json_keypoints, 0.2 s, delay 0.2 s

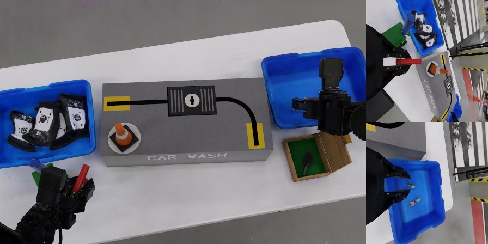R 537 -352 92, 50 -9 -86, -17 -98 0, 37. L 389 283 148, 58 -30 -76, -46 -89 0, 21. Camera 139 71 1118, 36 -6 -93, -16 -99 0
{"right": {"points": [477.7, -341.9, 195.3, 542.2, -324.6, 91.7, 532.4, -380.4, 91.7]}, "left": {"points": [319.7, 319.4, 238.3, 380.0, 264.7, 147.8, 398.7, 301.1, 147.6]}}

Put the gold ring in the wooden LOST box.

{"right": {"points": [477.8, -341.9, 195.4, 542.4, -324.2, 91.7, 532.4, -380.8, 91.7]}, "left": {"points": [310.1, 361.6, 221.4, 374.2, 314.6, 130.9, 383.9, 332.1, 131.0]}}
